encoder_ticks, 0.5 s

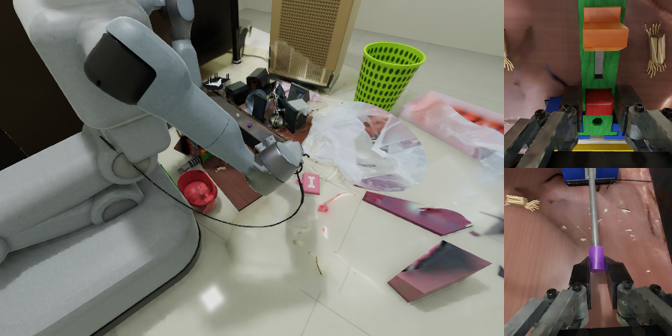R joints -26 60 -43 56 13 8 -48, 418 -41 42, -4 67 -74, 100 7 1, 15. L joints -17 -73 128 -96 20 20 25, 318 169 33, 17 1 -99, -6 100 0, 26. Camera -97 -660 893, 43 53 -74, 77 -63 0
1755,2733,1554,2684,2198,2139,1502,15,1851,1219,3504,956,2274,2273,2327,26

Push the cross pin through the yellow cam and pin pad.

1755,2742,1550,2694,2191,2117,1512,0,1851,1219,3504,956,2274,2273,2327,0
